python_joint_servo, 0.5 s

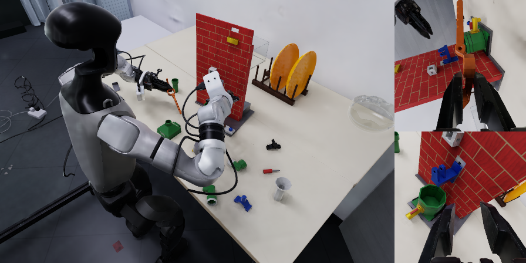R joints -50 -61 30 -21 42 42 12, 372 -77 166, 72 55 -43, 70 -56 45, 29. L joints -28 64 -20 22 69 -57 36, 298 142 99, 48 -86 -17, 13 26 -96, 11. Camera -118 -534 683, 44 54 -72, 77 -64 0
right.servo_j([-0.866, -1.073, 0.518, -0.368, 0.727, 0.736, 0.218])
right.gripper.move(0.029)
left.servo_j([-0.487, 1.111, -0.350, 0.377, 1.197, -0.992, 0.620])
left.gripper.move(0.011)

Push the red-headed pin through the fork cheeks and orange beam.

right.servo_j([-1.017, -1.261, 0.838, -0.124, 0.132, 0.213, 0.658])
left.servo_j([-0.037, 0.831, -0.155, -0.220, 0.759, -0.320, 0.186])
left.gripper.move(0.000)
